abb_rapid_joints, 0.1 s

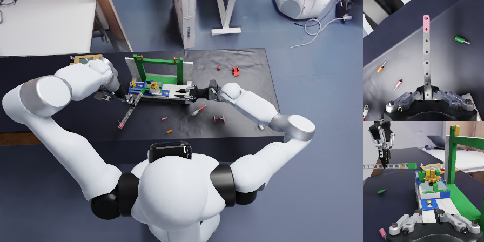R joints -6 36 -50 90 59 2 -38, 509 -31 113, 27 90 -34, 95 -30 -3, 23. L joints 103 70 -36 -96 55 -36 -34, 444 199 151, -9 -24 -97, 54 80 -25, 12. Camera -28 -21 1167, 34 -2 -94, -9 -100 -1
T_ROB_R: MoveAbsJ [-6.2,35.6,-50.2,89.7,59.2,1.5,-38.1], vmax, fine, tool0;
T_ROB_R: g_MoveTo 22.6;
T_ROB_L: MoveAbsJ [103.5,69.9,-36.3,-95.8,54.6,-36.5,-33.9], vmax, fine, tool0;
T_ROB_L: g_MoveTo 11.6;

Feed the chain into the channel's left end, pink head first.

T_ROB_R: g_MoveTo 23.1;
T_ROB_L: MoveAbsJ [102.7,71.6,-30.3,-94.6,46.0,-36.1,-33.1], vmax, fine, tool0;
T_ROB_L: g_MoveTo 0.0;
